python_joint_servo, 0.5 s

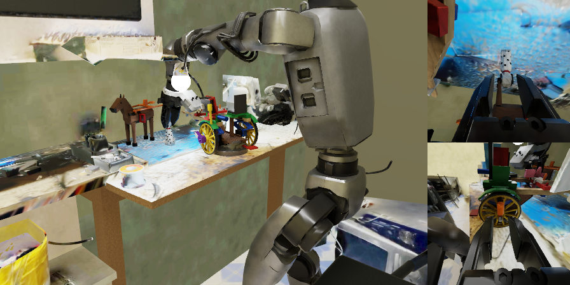R joints -37 -59 93 19 61 -63 32, 193 -80 69, 27 95 -14, 96 -27 -2, 21. L joints -97 19 -131 82 2 -59 -31, 389 107 65, 24 3 -97, -22 98 -2, 32. Camera -363 749 302, 64 -71 -29, -74 -67 0
right.servo_j([-0.645, -1.028, 1.625, 0.333, 1.063, -1.105, 0.550])
right.gripper.move(0.021)
left.servo_j([-1.692, 0.340, -2.281, 1.426, 0.032, -1.032, -0.546])
left.gripper.move(0.032)

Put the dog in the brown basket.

left.servo_j([-1.693, 0.340, -2.300, 1.434, 0.034, -1.031, -0.537])
